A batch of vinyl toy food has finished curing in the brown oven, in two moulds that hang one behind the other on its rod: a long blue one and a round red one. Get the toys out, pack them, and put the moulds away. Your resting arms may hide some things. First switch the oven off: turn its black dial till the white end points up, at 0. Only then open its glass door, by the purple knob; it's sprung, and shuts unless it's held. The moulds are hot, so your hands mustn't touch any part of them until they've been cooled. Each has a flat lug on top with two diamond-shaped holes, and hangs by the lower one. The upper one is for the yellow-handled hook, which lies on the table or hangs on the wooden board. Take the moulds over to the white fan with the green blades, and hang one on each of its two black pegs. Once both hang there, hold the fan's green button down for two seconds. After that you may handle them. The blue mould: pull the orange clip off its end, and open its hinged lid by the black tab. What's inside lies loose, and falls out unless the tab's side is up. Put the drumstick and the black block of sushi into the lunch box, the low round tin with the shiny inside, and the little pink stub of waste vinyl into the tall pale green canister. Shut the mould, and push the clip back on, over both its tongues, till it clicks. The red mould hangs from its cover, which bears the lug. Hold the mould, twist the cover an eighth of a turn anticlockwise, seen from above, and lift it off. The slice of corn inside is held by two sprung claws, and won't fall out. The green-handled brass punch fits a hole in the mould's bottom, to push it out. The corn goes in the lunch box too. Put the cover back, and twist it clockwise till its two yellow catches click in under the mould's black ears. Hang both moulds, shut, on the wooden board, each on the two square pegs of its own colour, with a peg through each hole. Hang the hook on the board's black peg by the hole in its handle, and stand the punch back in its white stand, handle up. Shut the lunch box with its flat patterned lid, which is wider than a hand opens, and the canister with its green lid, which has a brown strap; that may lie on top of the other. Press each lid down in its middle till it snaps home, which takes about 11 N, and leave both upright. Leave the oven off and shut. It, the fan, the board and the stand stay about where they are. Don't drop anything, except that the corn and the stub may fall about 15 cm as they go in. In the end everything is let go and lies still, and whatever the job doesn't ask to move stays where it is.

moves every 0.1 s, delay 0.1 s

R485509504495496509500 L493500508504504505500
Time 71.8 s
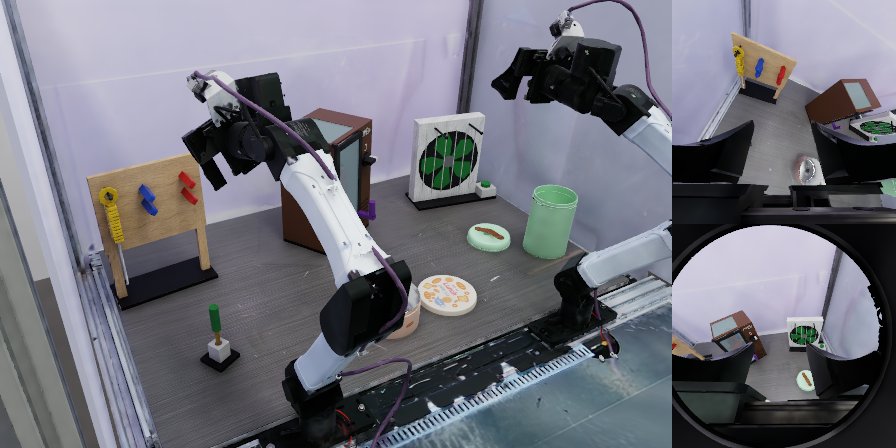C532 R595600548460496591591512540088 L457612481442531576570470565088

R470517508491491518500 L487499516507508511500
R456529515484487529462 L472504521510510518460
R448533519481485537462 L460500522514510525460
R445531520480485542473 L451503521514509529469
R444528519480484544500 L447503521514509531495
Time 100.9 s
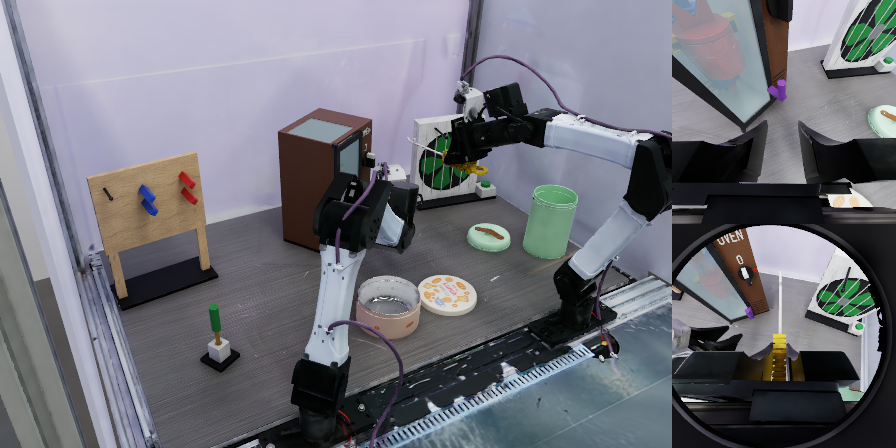C532 R571652566443545569577500564019 L531685554484521597599500516045

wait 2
L504499506500502500500
L506498511500505500500
L505500520500505500500
L501505525499505501500
L498511529498504502500
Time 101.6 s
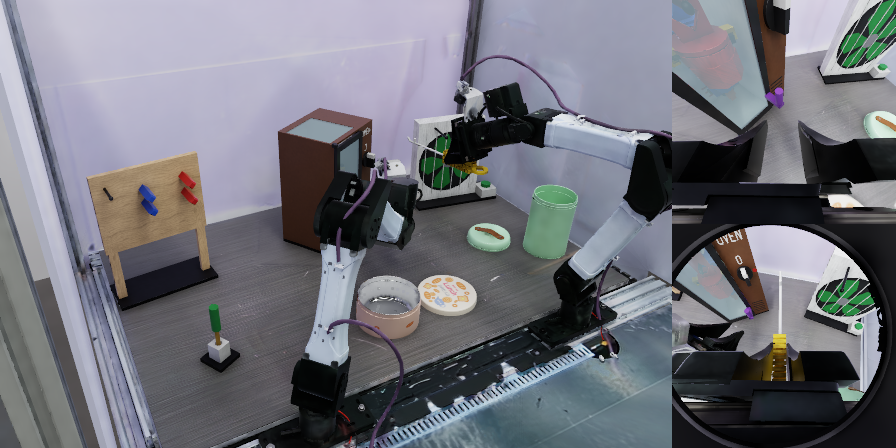C532 R571652566443545569577500564019 L531683559485518597599498515045

L496514529497503503500
L496514526497503503500
L497513524497503503500
L498511519497503503500
L499510517497503502500
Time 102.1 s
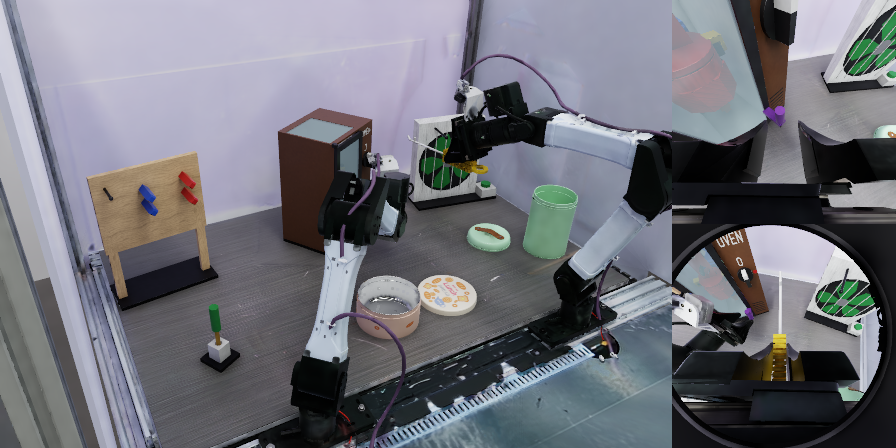C532 R571652566443545569577500564019 L529686570485518597599498516045

L499510514497502502500
L500510514497502502500
L499510510497502502500
L500511507497502503500
L498510502497501502500
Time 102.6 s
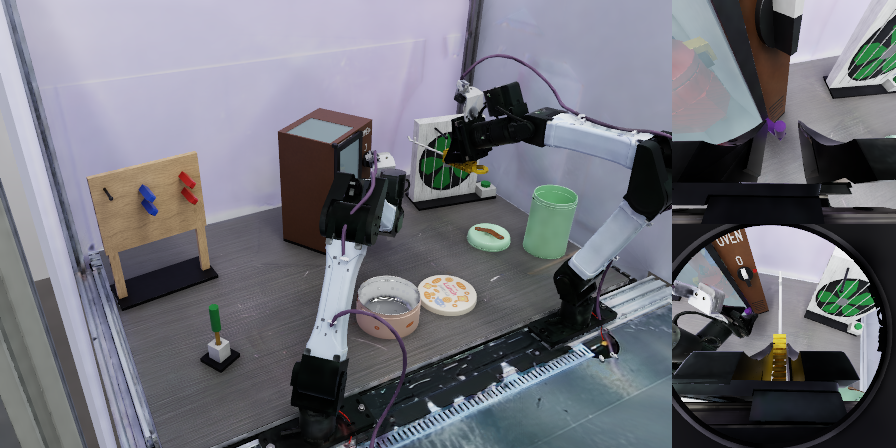C532 R571652566443545569577500564019 L527687576485519597599498516045

L497507500498499502500
L497506499
L498504499
L499505499
L499505499
L499504499
L499504499
L499504499
L499504499
L499504499
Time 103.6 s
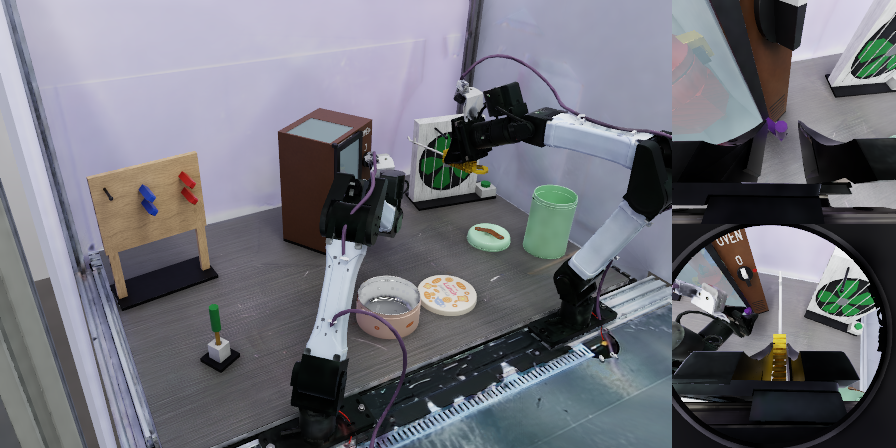C532 R571652566443545569577500564019 L527689576484520597599498516045

L499503500
L499502500
hold
hold
hold
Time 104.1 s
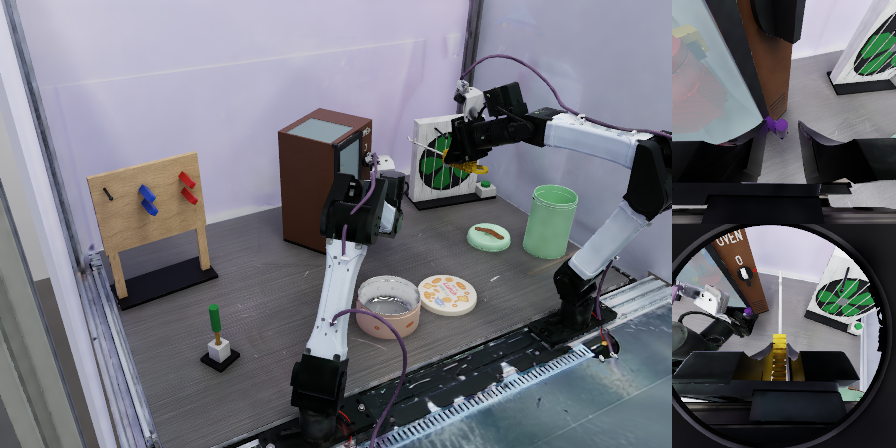C532 R571652566443545569577500564019 L527690576484521597599500516045

hold
L499499500500500500460
L499499500500500500460
L500499500500500500466
L500499500500500500485
L500499500500500500485
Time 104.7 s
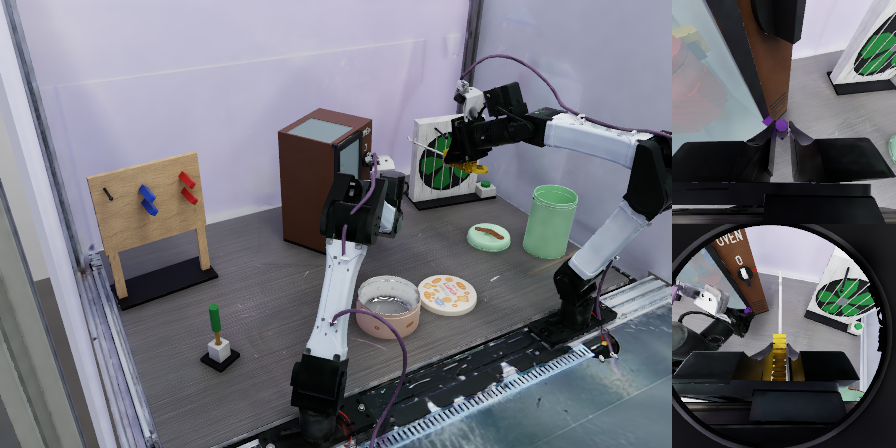C532 R571652566443545569577500564019 L527690576484521597599500516016

L500499500500500500485
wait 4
L512500490501505499490
L525502479501510499490
L531503466501514499490
L533503455500516499490
L530504448499517499490
L525505448499516499490
L514505448499515499490
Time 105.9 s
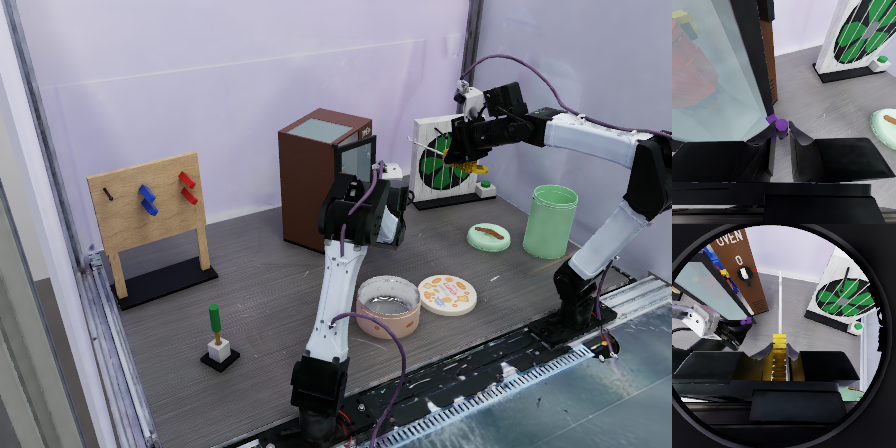C532 R571652566443545569577500564019 L533690565496519598600500504016

L505506449499514499490
L500506448499515500490
L499506448498516500490
L495507449498517500490
L492507450498518500490
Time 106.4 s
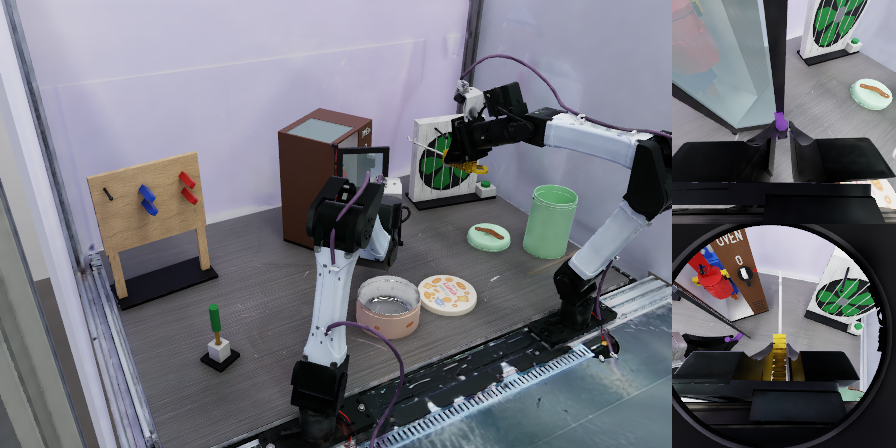C532 R571652566443545569577500564019 L533690548511519598599500489016

L489508452498519500490
L487508453497519500490
L484509456497520500490
L482510457496520500490
R494505484499492499490 L476508465497518500490
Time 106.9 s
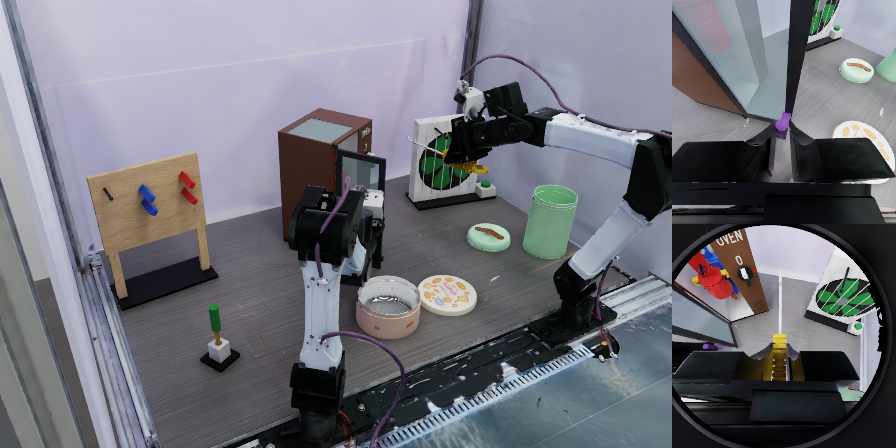C532 R571652566443545569577500564019 L524690534527519594596500473016

R488510469497485498490 L472506472498515500490
R485512450497477498490 L472504483498508501490
R485513434497471497490 L472502491499500501490
R490511437499473498490 L480502494499497501490
R494507448500478499490 L485502496499496500490
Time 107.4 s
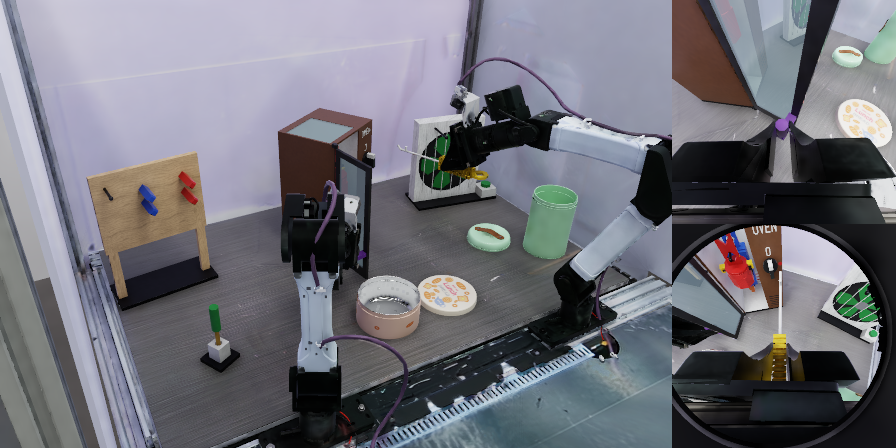C532 R566652554432545557564501576019 L514690529539520590592500460016

R498507468501486499490 L487502496499495500490
R500508482500492498490 L488502497499495500490
R501511490500496498490 L488502497500495500490
R501512493499497497490 L488502497499495500490
R501512493499497497490 L488502497500495500490
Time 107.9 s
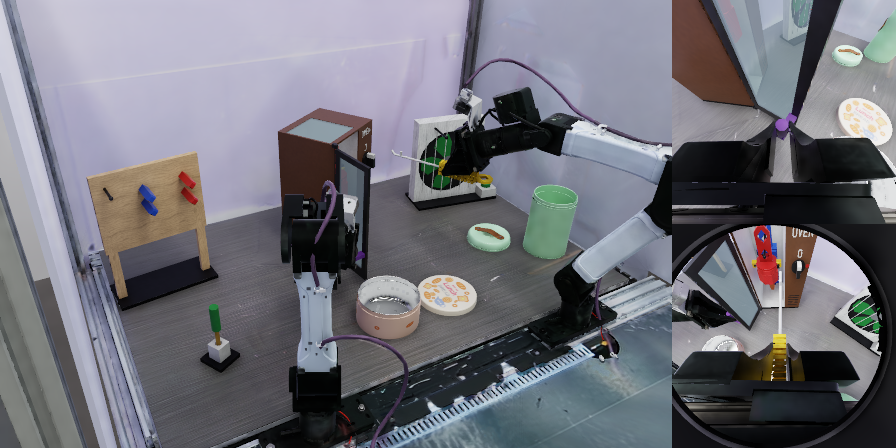C532 R565650546424543549554500584019 L514690528539520590592500460016

R501512493499497497490 L488502497500495500490
R501511493499497497490 L488502497500495500490
R501511493499498498490 L489502497500495500490
R502511494499498498490 L489502497500495500490
R502508496 L489501497500495500490
R501502498 L489502497500495500490
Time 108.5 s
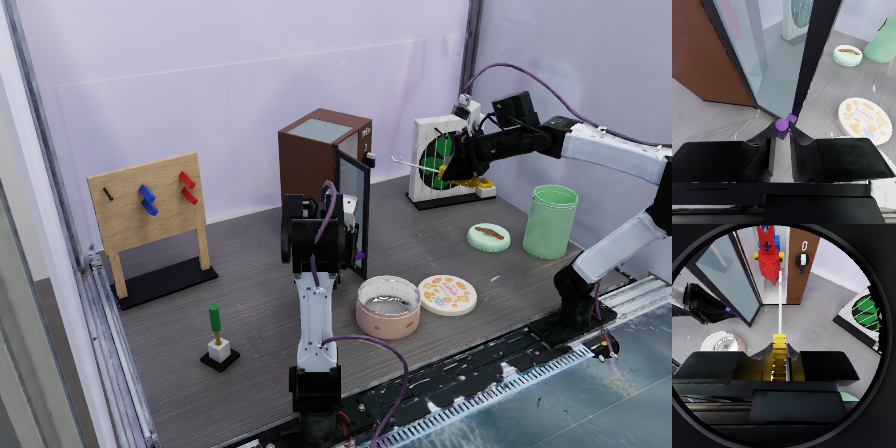C532 R565653544424545547553500585019 L514690528539520590592500460016

L490502497500495500490
L491502498499495500490
L491502498500495500490
R489488509502504503490 L491502498500495500490
R478476517505507506490 L492502498500496500490
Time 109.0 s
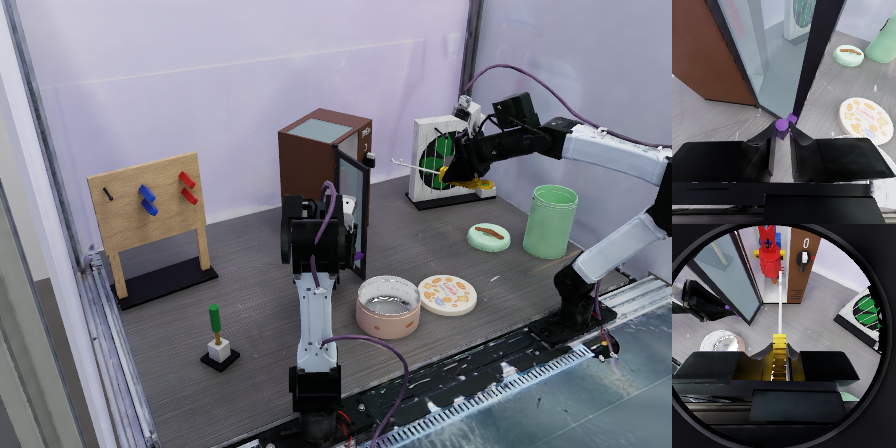C532 R565653544424545546552500585019 L512690528538520590592500461016

R457473519505507507490 L495502499499497500490
R440469522505506509490 L498502499
R436475523504504509490
R440483524503503508490
R455491523502502505490
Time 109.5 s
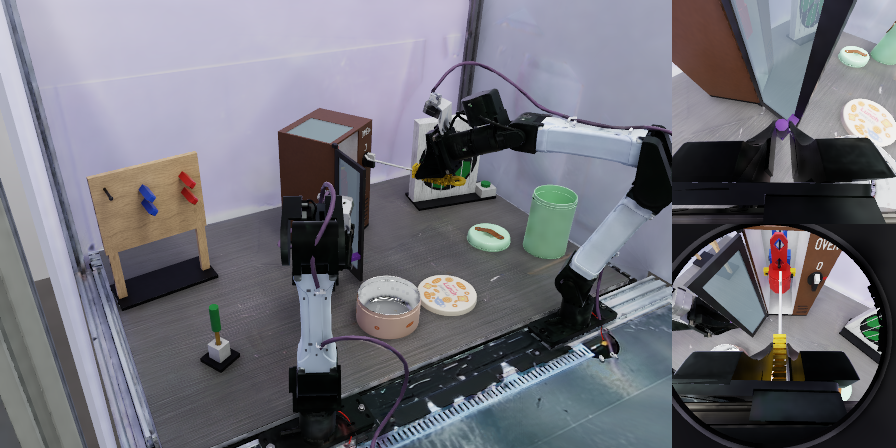C532 R548652546423544546550499586019 L511690528535520591593500464016

R465495518501500504490
R475494514501500503490
R480493511500500503490
R483490509500501503490
R484490509501501504490
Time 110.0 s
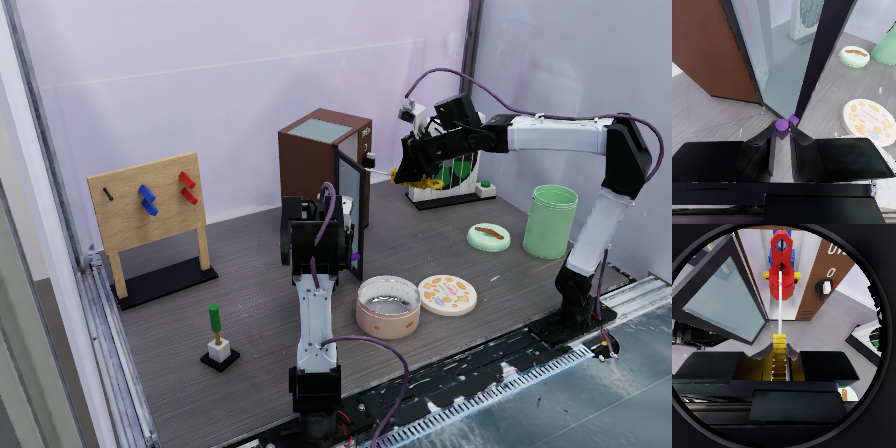C532 R539657551424548544550499587019 L511690528535520591593500464016

R488488507501501504490
R490488506501501504490
R491486506501501505490
R492485506502501505490
R492485506502501505490
R492485506502501505490
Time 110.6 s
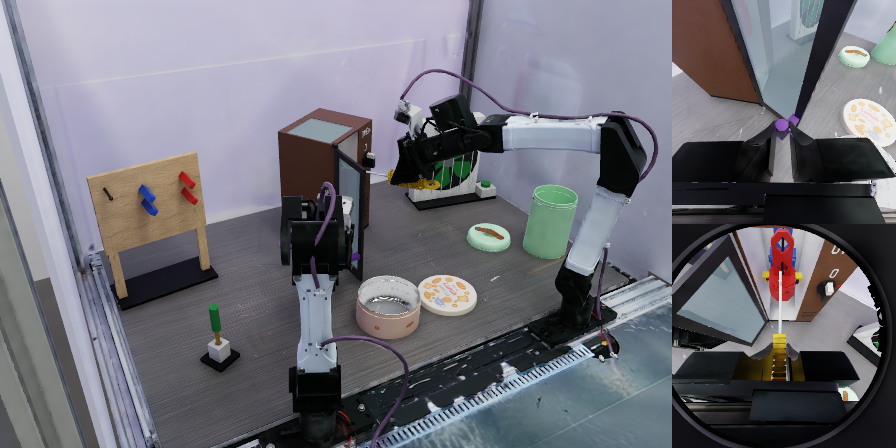C532 R537658552424548544550499587019 L511690528535520591593500464016

R492486505502501504490
R494490504501501503490
R497495502
hold
R501502499
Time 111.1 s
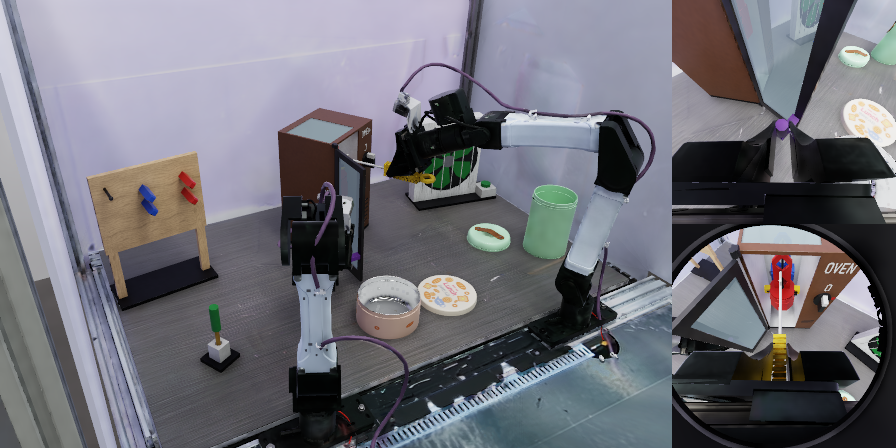C532 R535654553422544545550499587019 L511690528535520591593500464016

R501502499
R501502499
R501502499
R501502499
R501502499
R501502499
R501502499
R501502499
R501502499
R501502500
R501502500
R501502500
R501502500
R501502500
R501502501
R501502501
R500503502
R500504503
R499504504499501499490
R499505504
R499504504
R500501504
R500499503
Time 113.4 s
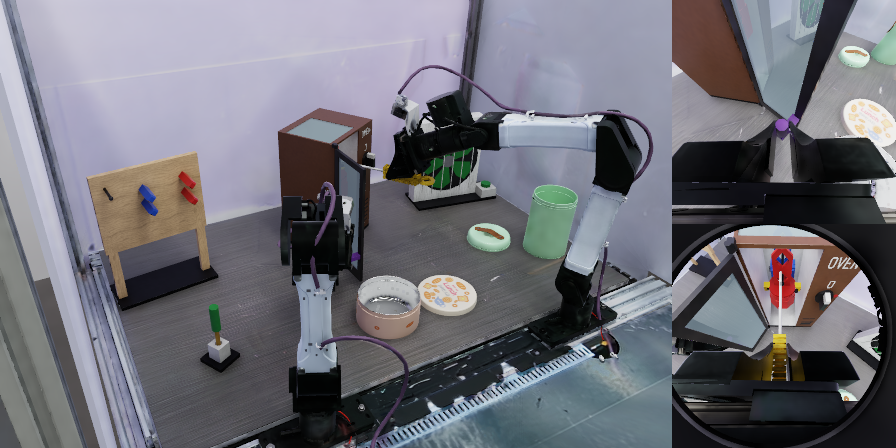C532 R535656553423546545550500587019 L511690528535520591593500464016

R500499503
R500499503
R500499503
R500498502
R499498501
R499498501
R499498501
R499497500
R499497501
R500497500
R500497500
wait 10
R500498501
R499497501
R499497502
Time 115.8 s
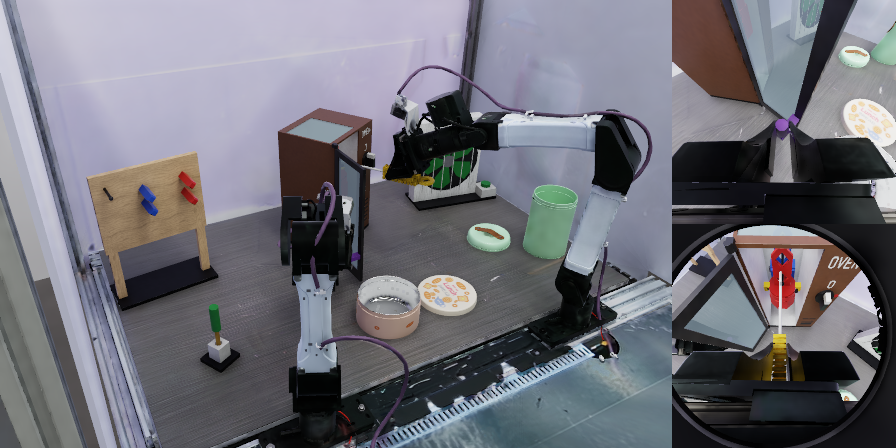C532 R534656553423546545550500587019 L511690528535520591593500464016

R499498503
R500501503
R500503503
R501505503
R500506502
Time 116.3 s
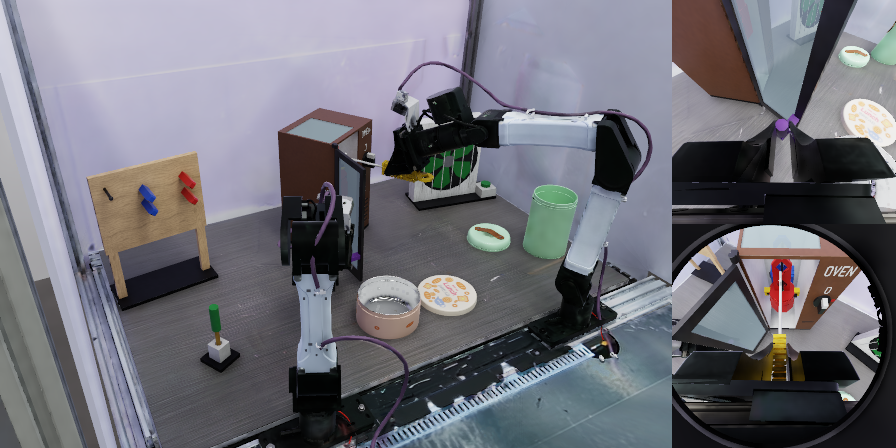C532 R534653554422544545550500586019 L511690528535520591593500464016

R501507502
R501507502
R501507502
R500506501
R500505500
R500503499
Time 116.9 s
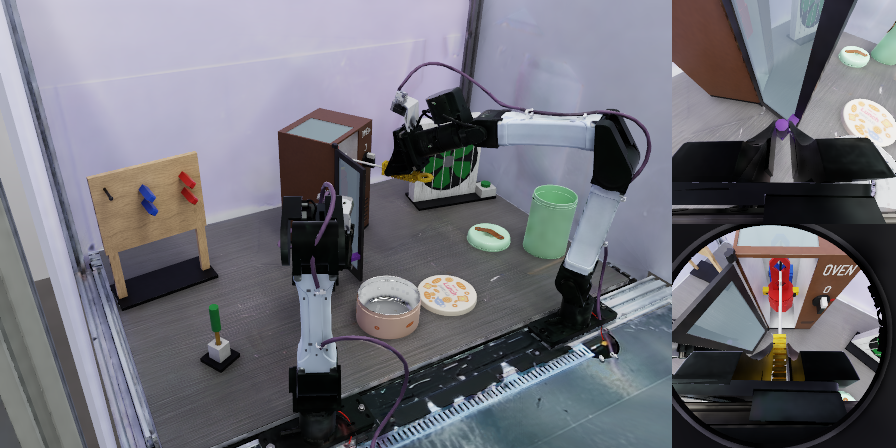C532 R534654554423545545551500586019 L511690528535520591593500464016

hold
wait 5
R496498500501500501490
R493496501
R491495503
R490494506
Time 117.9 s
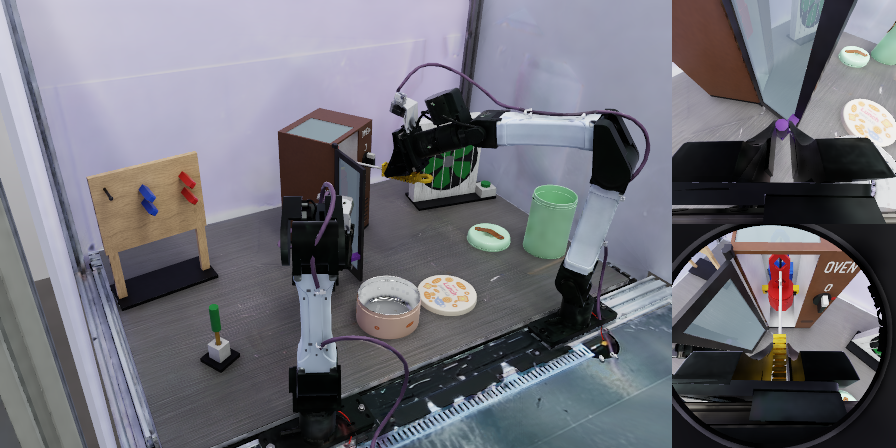C532 R534655555423546545551500586019 L511690528535520591593500464016

R490494506
R491494505501500502490
R492496504501500501490
R493499502500500500490
R494497502500500499490
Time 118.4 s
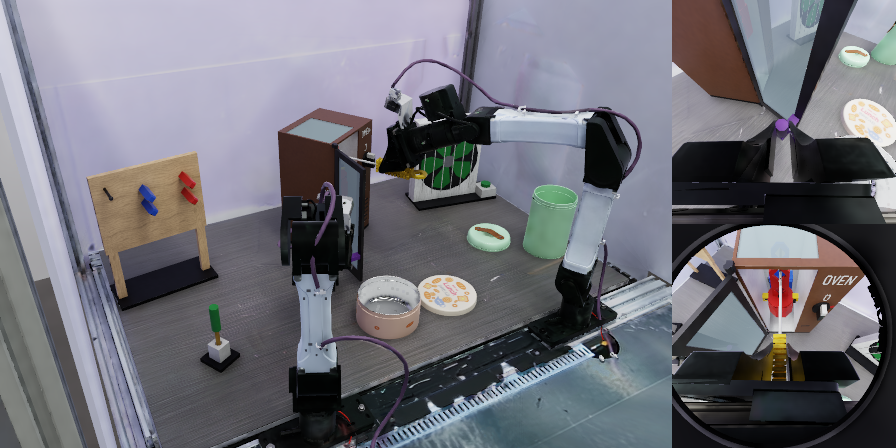C532 R531653557423545545551500586019 L511690528535520591593500464016

R495496500499500498490
R498494498
R499493497
R500493496
R500493497
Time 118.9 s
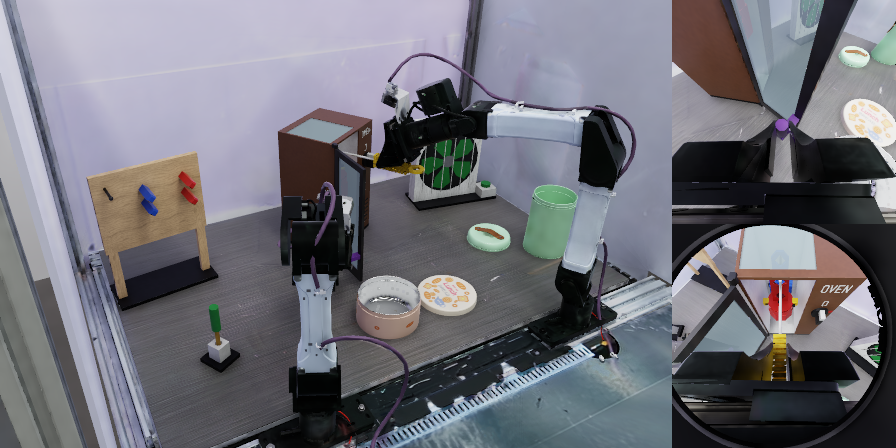C532 R529650557423545545551500586019 L511690528535520591593500464016

R498493497
R496493498
R496494500500500501490
R496493501
R497494501
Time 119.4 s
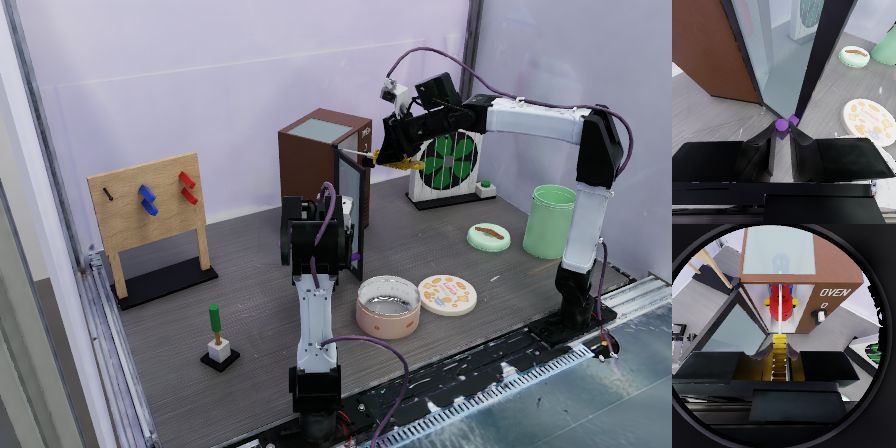C532 R529648557424547544550500586019 L511690528535520591593500464016

R497494501
R497494501
R497494501
R497494501
R497494501
R497494501
R498494501
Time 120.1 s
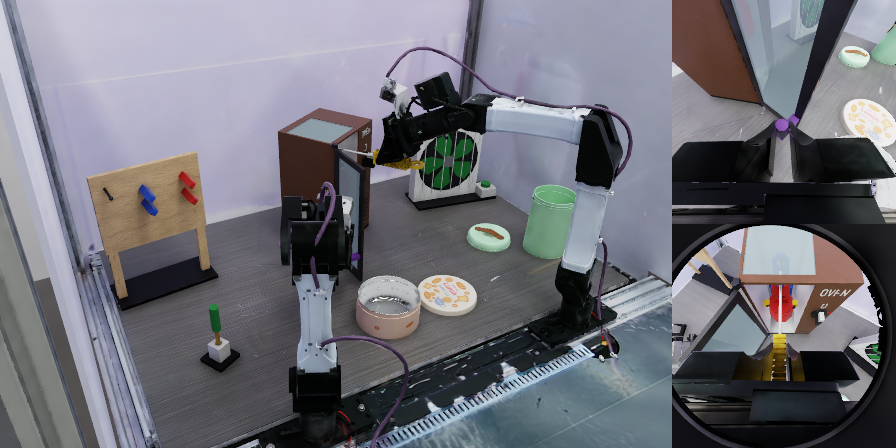C532 R529648557424547544551500586019 L511690528535520591593500464016

R498494501
R498494500
R498494500
R499495500
R499495500
R499495500
R499495500
R499495500
R499496500
R499496500
R499496501
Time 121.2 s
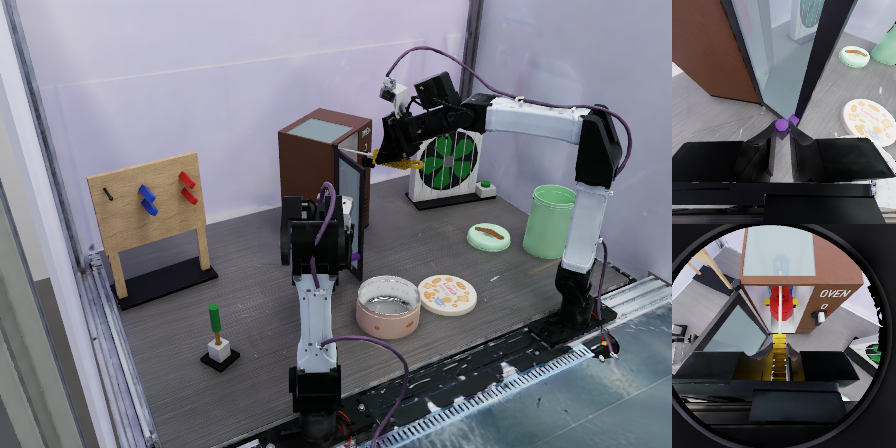C532 R529648557424547544551501586019 L511690528535520591593500464016

R499497501
R500497500
hold
hold
hold
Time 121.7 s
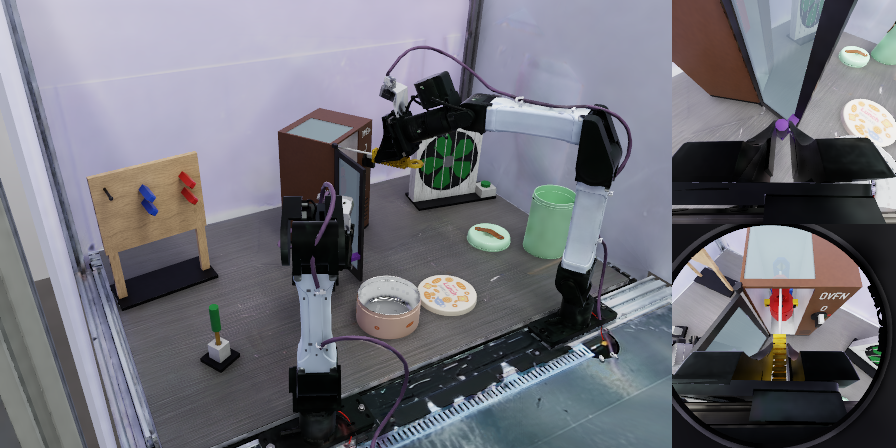C532 R528647558423546545551501586019 L511690528535520591593500464016

R506503497
R511508495500500498490
R516510492
R521512489499500497490
R525514487498500496490
R526514487498500496490
R530516485497500496490
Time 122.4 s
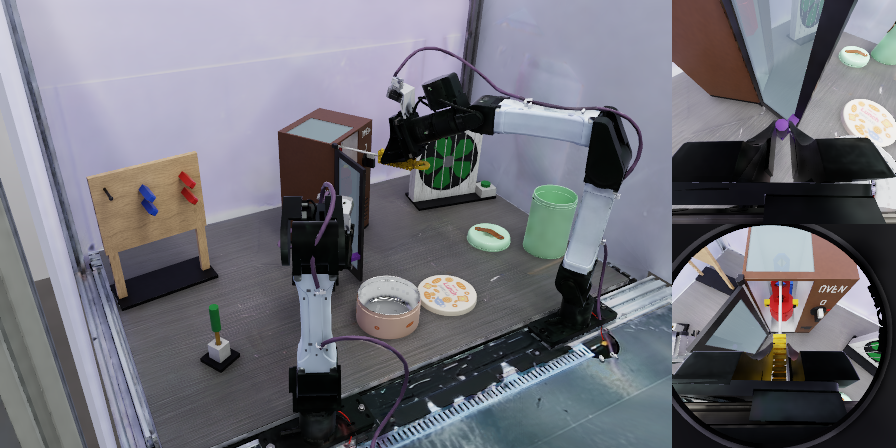C532 R532647555423545545551501586019 L511690528535520591593500464016

R533520483497499495490
R539522480496499494490
R542523478496499493490
R547522478496501493490
R550523481496503493490
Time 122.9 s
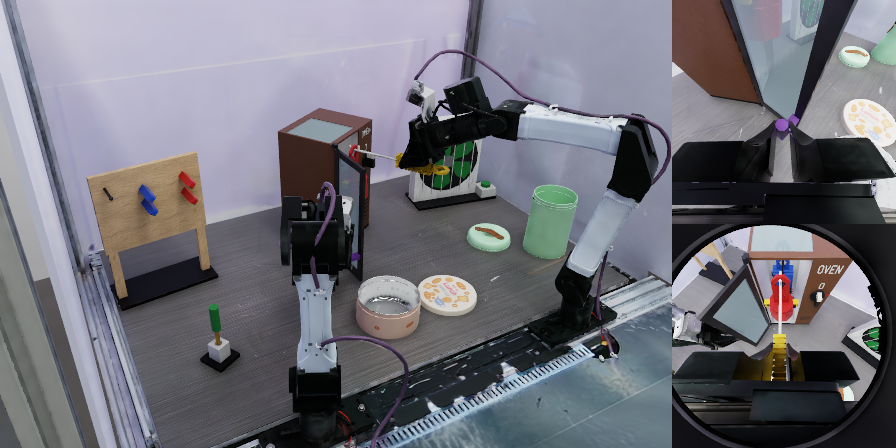C532 R543647548422544545550501586019 L511690528535520591593500464016

R550523486496506493490
R549524490496508493490
R547524499496512493490
R547525508496516493490
R546525519495521493490
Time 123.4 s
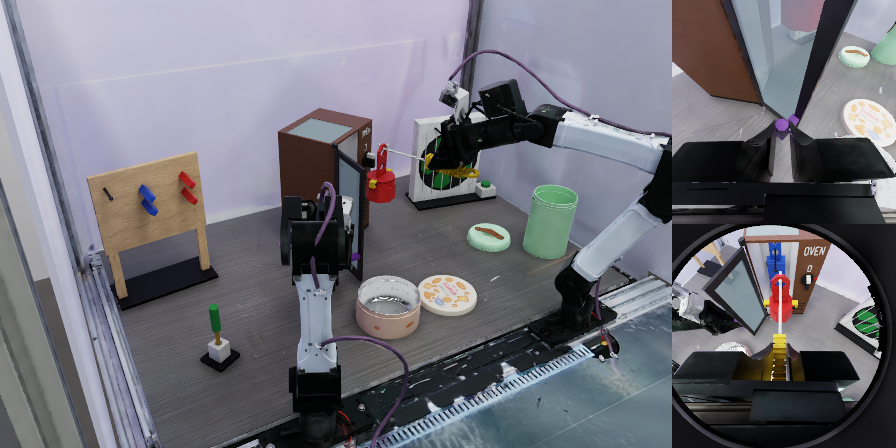C532 R558644543424542550556500583019 L511690528535520591593500464016

R546525525495525493490
R545525529495526493490
R545524529495527494490
R545522530495527495490
R544519530495527495490
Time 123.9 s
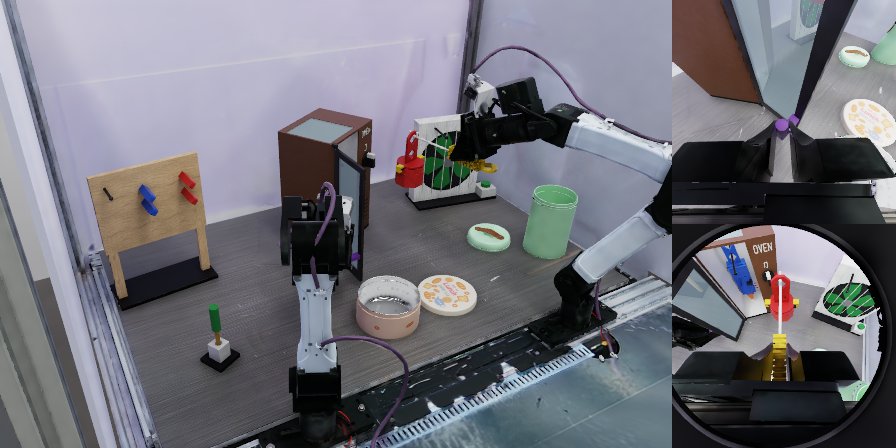C532 R572643553440541569576501565019 L511690528535520591593500464016

R543518530495526496490
R542517530496525496490
R538515529496523497490
R534513529497521497490
R523513529497516497490
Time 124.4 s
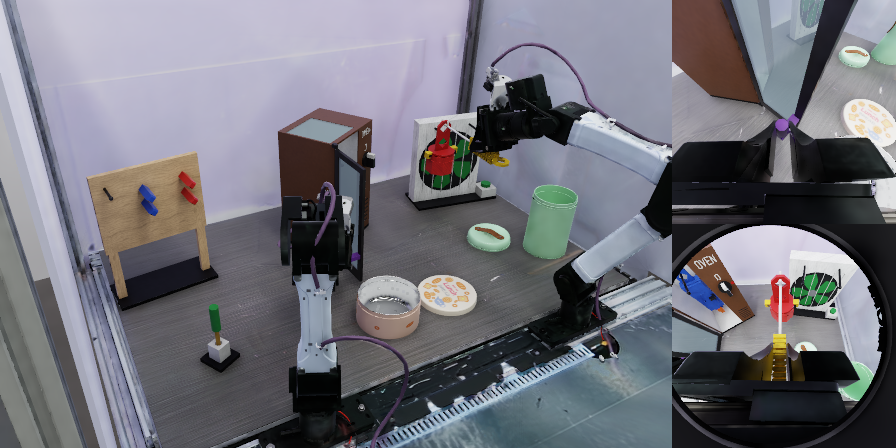C532 R585643563461540583591502542019 L511690528535520591593500464016

R515510529497512498490
R503507528498506498490
R496503526499502499490
R492504525
R492506524499500499490
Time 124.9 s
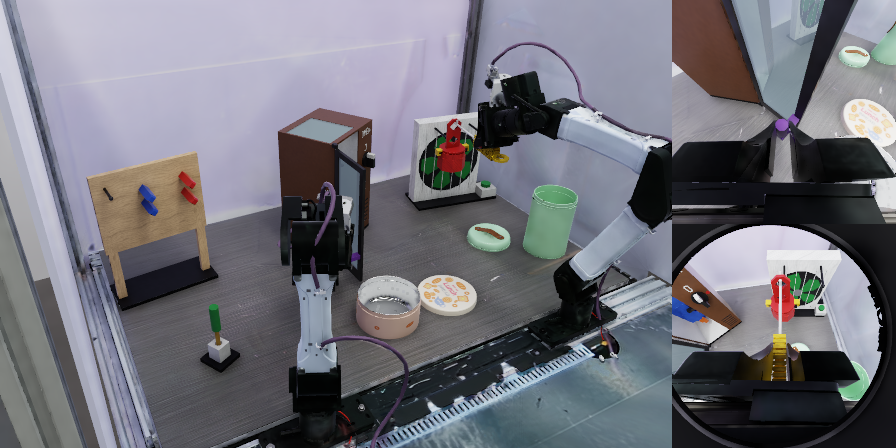C532 R588645572471543586595501532019 L511690528535520591593500464016

R495509520498501498490
R499511516497502497490
R501509511498501497490
R503507507498501497490
R504506506499501497490
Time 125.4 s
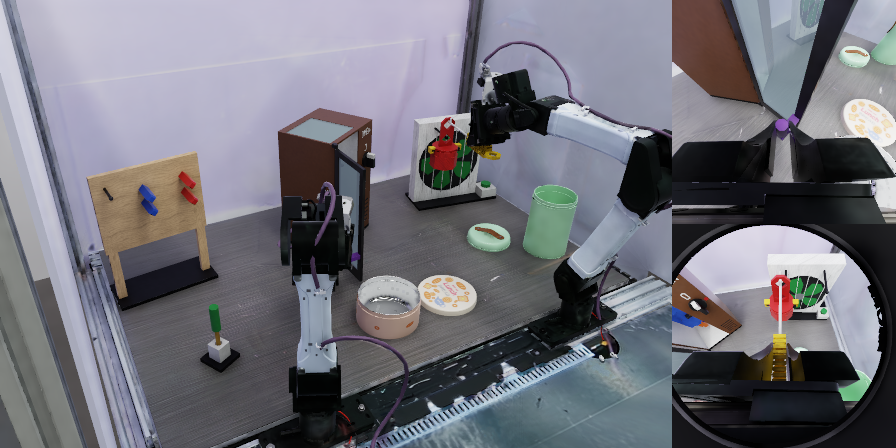C532 R586646577471544585595502531019 L511690528535520591593500464016

R503506505499501497490
R503507505498501497490
R503508505498501497490
R503507504498501497490
R503506502
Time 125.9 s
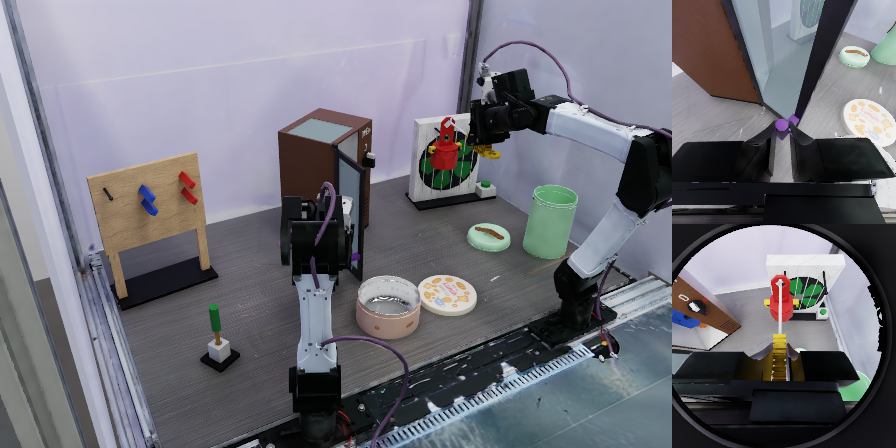C532 R586646578472544585595501531019 L511690528535520591593500464016

R503503500
R502502499
R502502499
R501502499
R501502499
R501502499
R501502499
hold
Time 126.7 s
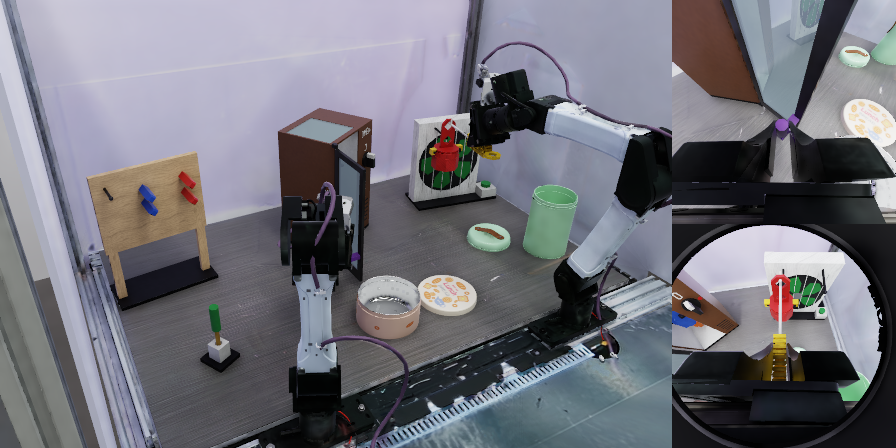C532 R587647578473545585595500531019 L511690528535520591593500464016

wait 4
R500499500
R500499501
R501498502
R501498503
R501498504
R499499504
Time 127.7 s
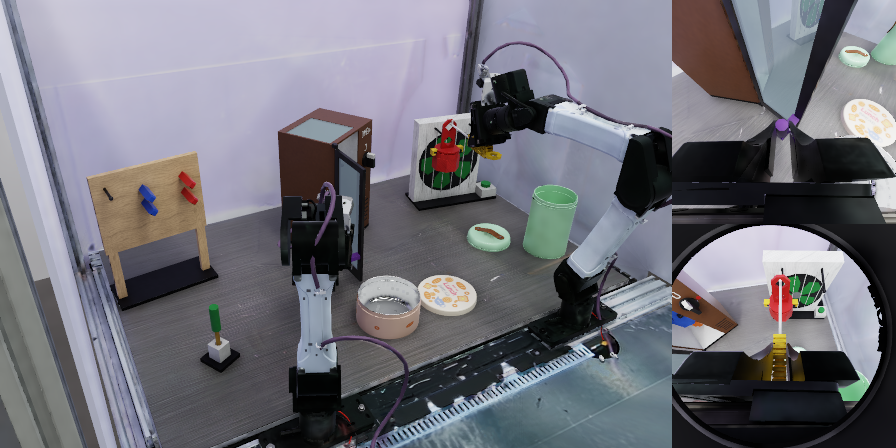C532 R587647578473546585595500530019 L511690528535520591593500464016

R498499502
R498499501
R498498501
R498498501
R498498501
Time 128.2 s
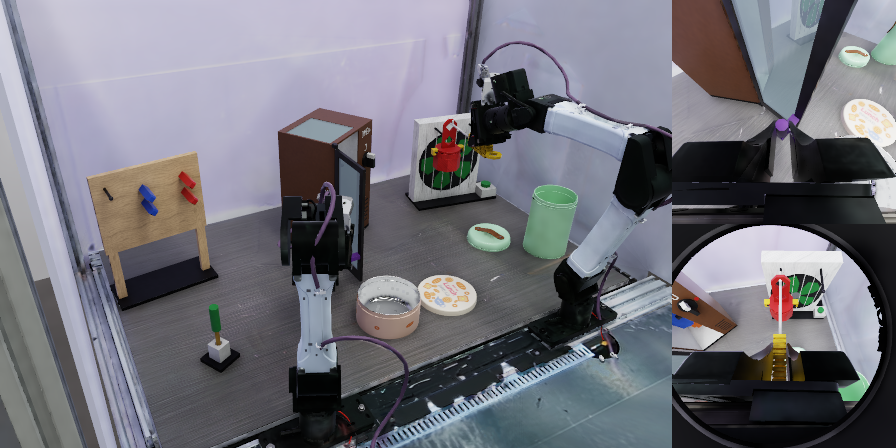C532 R587647579474546585595500530019 L511690528535520591593500464016

hold
hold
hold
L501502500
hold
hold
